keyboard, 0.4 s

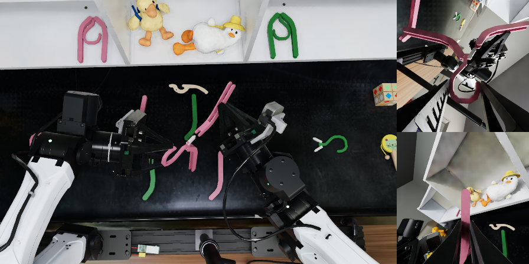R 62 652 213, -50 1 86, 62 70 35, 11. L -59 666 122, 98 19 -7, 20 -83 52, 46. Camera 891, 1 97 24, 100 -1 0

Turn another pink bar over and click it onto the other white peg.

R> a8 s6 q2 x11 L> x46
